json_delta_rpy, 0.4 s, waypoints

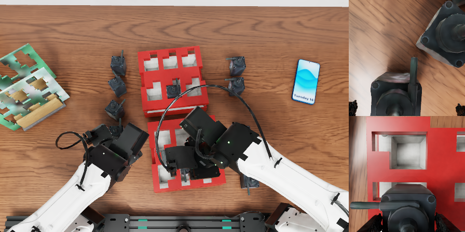R 154 -13 138, -6 35 -94, 99 14 -1, 42. L 195 195 79, 32 20 -93, 58 -81 2, 75. Camera 31 31 903, 32 0 -95, -1 -100 0

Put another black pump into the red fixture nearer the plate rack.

{"right": {"position": {"x": 1.2, "y": 0.2, "z": -5.0}, "rotation": {"roll": -1.0, "pitch": 1.0, "yaw": -0.5}, "grip": 0.00}, "left": {"position": {"x": -6.9, "y": 4.6, "z": -12.4}, "rotation": {"roll": 1.1, "pitch": 1.9, "yaw": -0.5}, "grip": 0.79}}
